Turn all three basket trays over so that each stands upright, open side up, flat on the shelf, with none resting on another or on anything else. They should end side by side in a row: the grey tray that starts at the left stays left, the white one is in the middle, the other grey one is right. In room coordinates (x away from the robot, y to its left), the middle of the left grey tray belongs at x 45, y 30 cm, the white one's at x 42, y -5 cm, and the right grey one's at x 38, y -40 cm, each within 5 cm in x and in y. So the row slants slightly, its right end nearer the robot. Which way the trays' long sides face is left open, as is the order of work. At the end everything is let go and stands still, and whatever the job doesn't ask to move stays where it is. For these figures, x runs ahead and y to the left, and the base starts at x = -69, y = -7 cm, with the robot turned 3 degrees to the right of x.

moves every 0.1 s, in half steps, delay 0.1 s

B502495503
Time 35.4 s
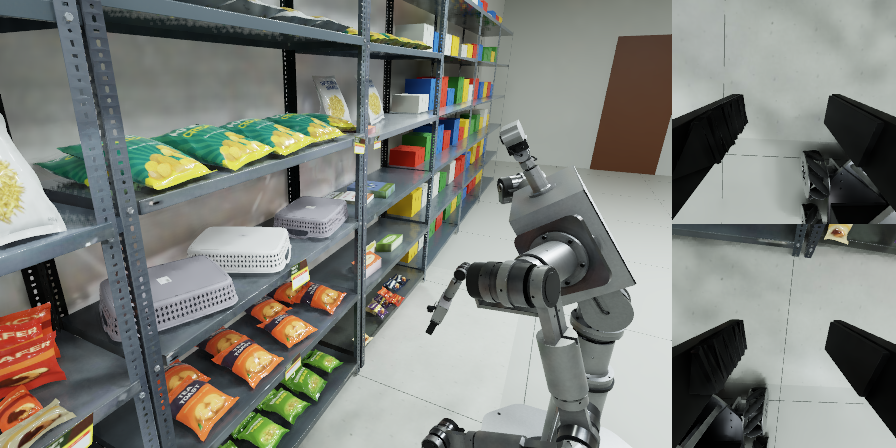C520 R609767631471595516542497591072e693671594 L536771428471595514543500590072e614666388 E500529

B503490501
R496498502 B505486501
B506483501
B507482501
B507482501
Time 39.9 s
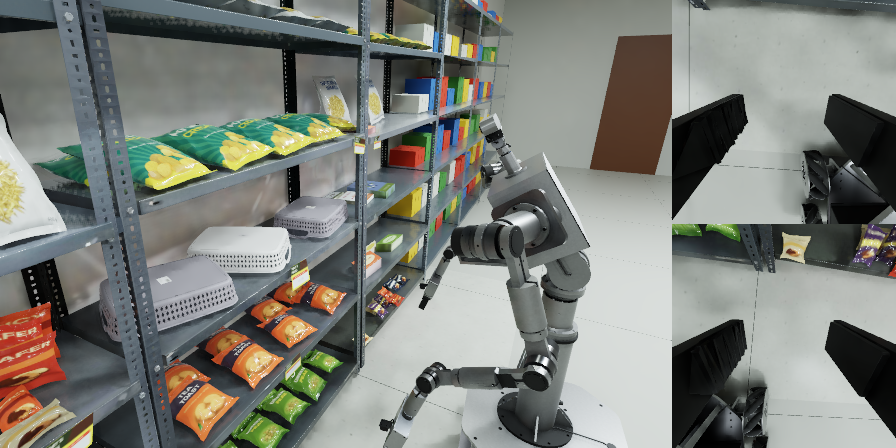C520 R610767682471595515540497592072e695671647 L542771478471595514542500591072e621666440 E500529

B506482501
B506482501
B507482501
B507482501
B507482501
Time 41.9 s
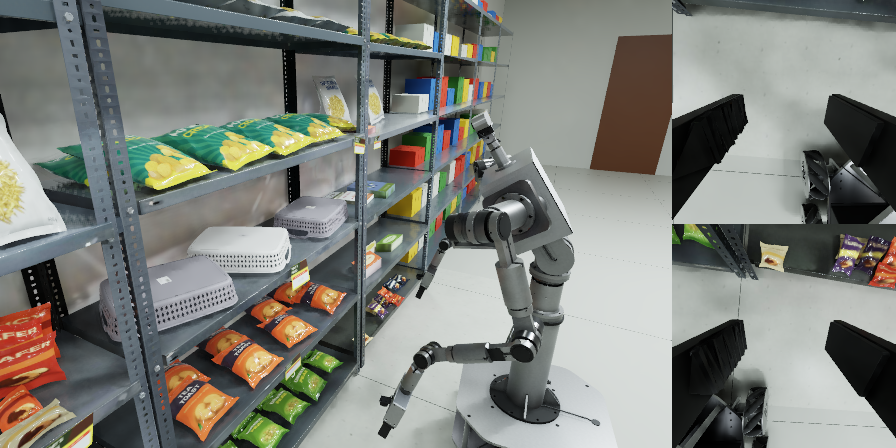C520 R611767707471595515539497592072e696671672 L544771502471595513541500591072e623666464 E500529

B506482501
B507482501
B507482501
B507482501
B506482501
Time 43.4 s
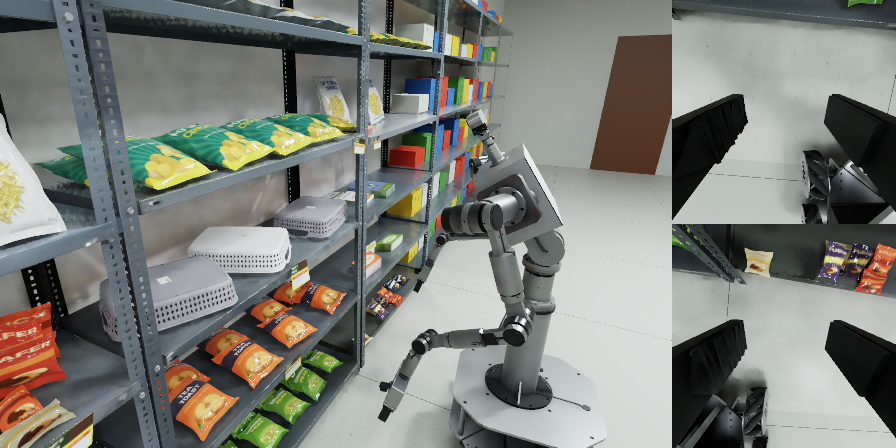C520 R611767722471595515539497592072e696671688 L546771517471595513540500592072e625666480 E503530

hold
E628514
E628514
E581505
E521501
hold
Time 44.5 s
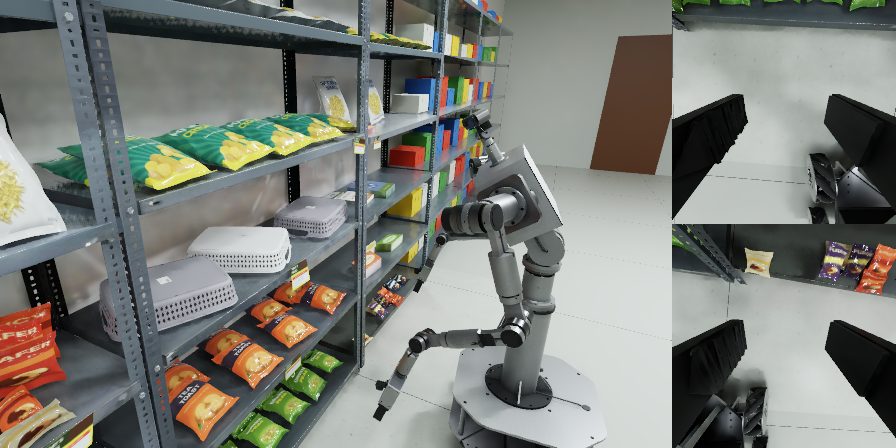C520 R611767722471595515539497592072e696671688 L538767516467594511544505590072e621666478 E526532

L330386480479530536500e415502455
L314354485475534542500e401494447
L312326491469536546500e389484444
L320300498465536550500e381472444
L338280510465536550500e379458446
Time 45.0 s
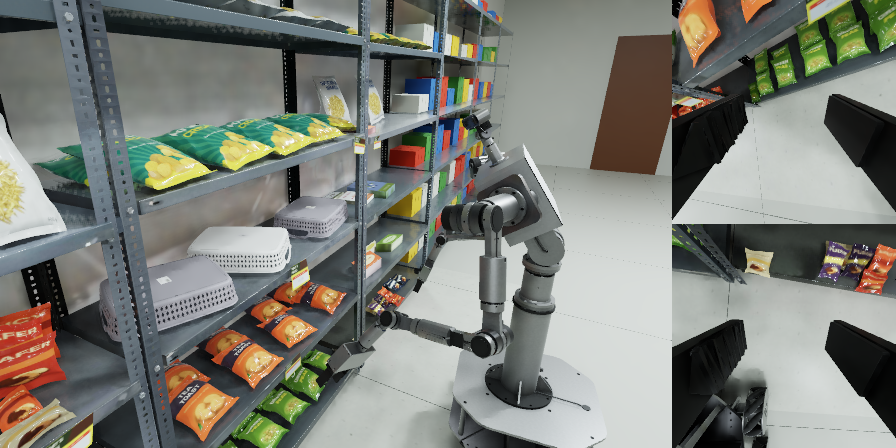C520 R611767722471595515539497592072e696671688 L491729511436577505560545566072e596664465 E526532

L364272518463536551500e381444450
L392270525461532551500e389432454
L422278531461528549500e397426461
L448292535465526546500e412420465
L470316530467520540500e426420471
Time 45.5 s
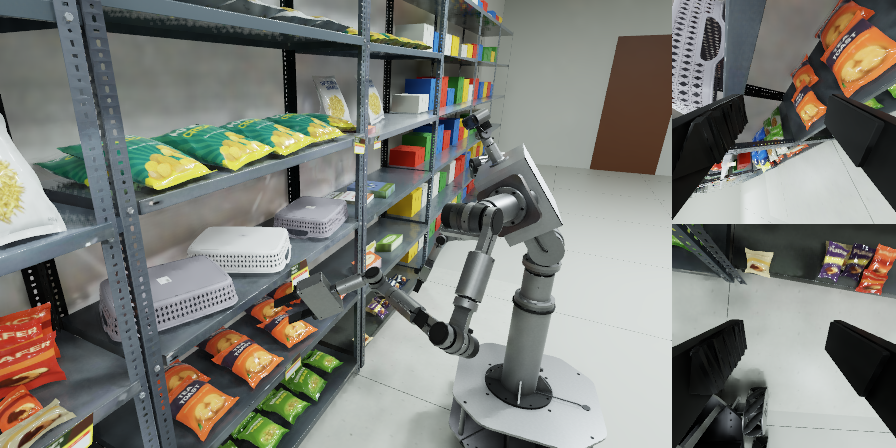C520 R611767722471595515539497592072e696671688 L461668517409541507542587525072e567648452 E526532

L486344528470516534500e438426479
L496374526476514528500e456436483
L502412518482510520500e470454488
L502450510490504512500e484472494
L502484504e494490498
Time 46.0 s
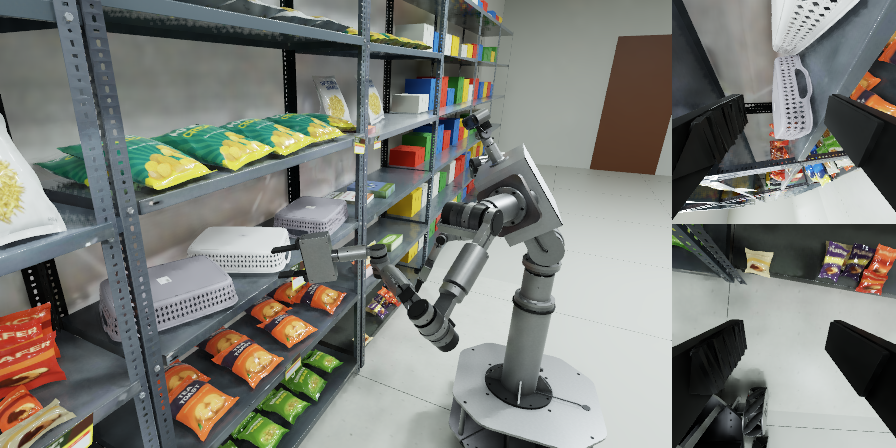C520 R611767722471595515539497592072e696671688 L459634523402518512518598500072e554632447 E526532

hold
hold
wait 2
L492502502e498500500
L468510506e492506510
L442520509e486514520
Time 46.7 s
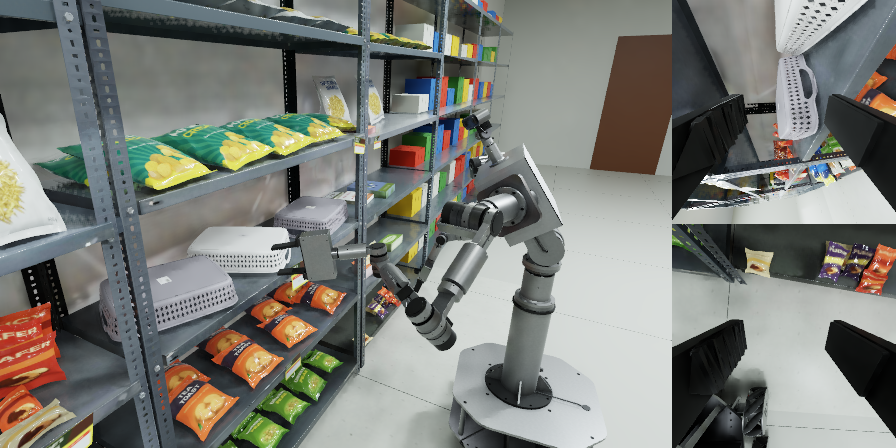C520 R611767722471595515539497592072e696671688 L457633524402517512517599498072e552631448 E526532

L422524511e480518528
L410524511e474518536
L410520507e474516538
L418516505e476514536
L434510503e480508530
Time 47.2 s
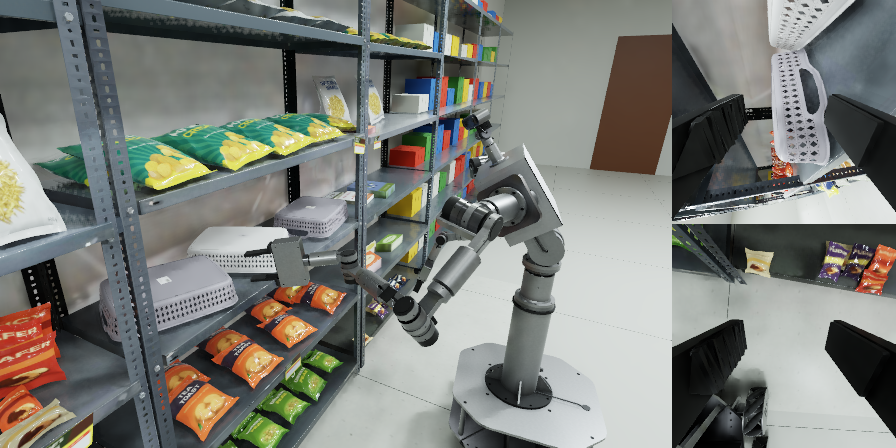C520 R611767722471595515539497592072e696671688 L435640526402517512517599498072e546635456 E526532

L460504501e488504518
L486500500e496502506
hold
hold
hold
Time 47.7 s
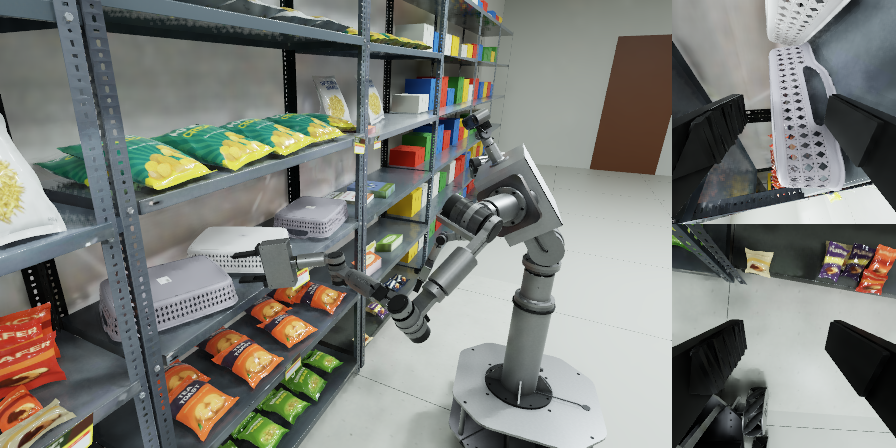C520 R611767722471595515539497592072e696671688 L428641527402517511517599499072e543636460 E526532

hold
L492506504
L482514506
L478516506
L482512506
L480506504
L474502504
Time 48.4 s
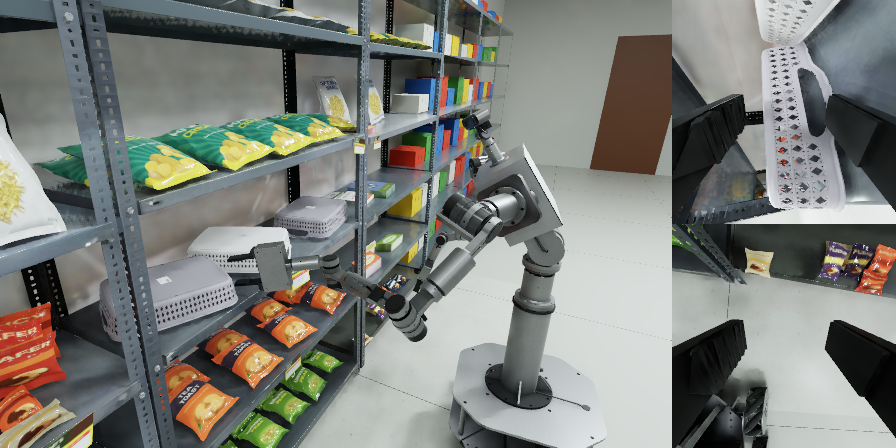C520 R611767722471595515539497592072e696671688 L424645528402517511517599498072e542638464 E526532

L472500504
L472500504
L472498502
L474498502
L476500502
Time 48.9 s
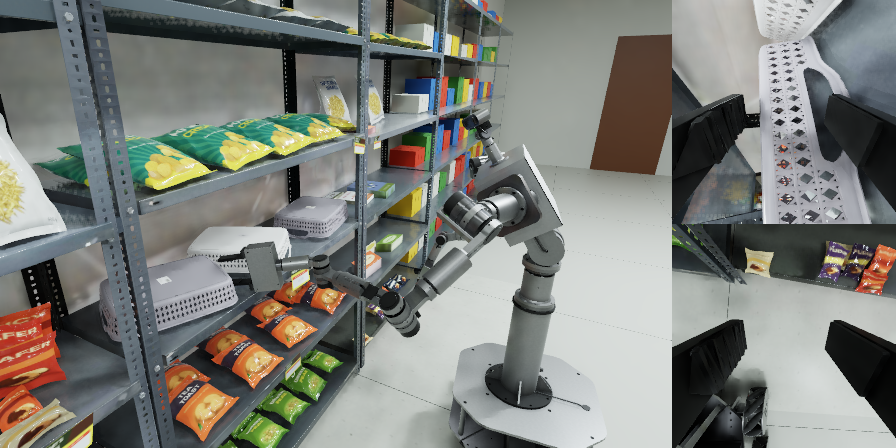C520 R611767722471595515539497592072e696671688 L416645529402517511517599499072e539638468 E526532

L478500504
L478500504
L478500502
L480500502
L482500502
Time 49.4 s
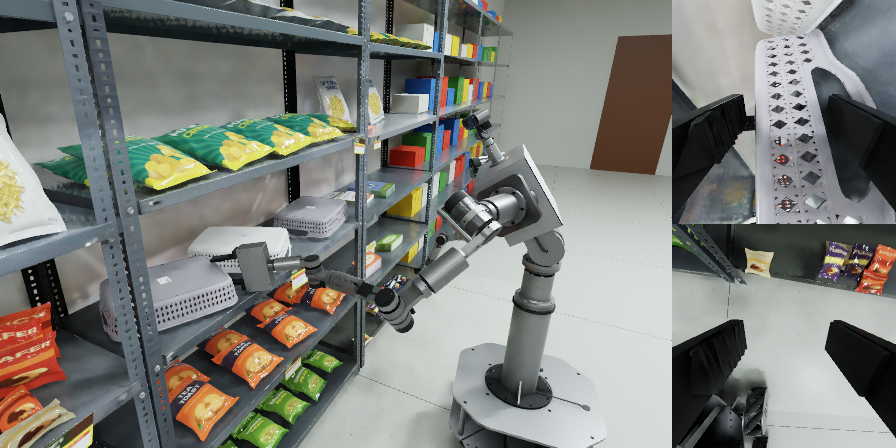C520 R611767722471595515539497592072e696671688 L410646530402517511517599499072e537638472 E526532

L484500502
L486498502
L488498502
L488500502
L490500502
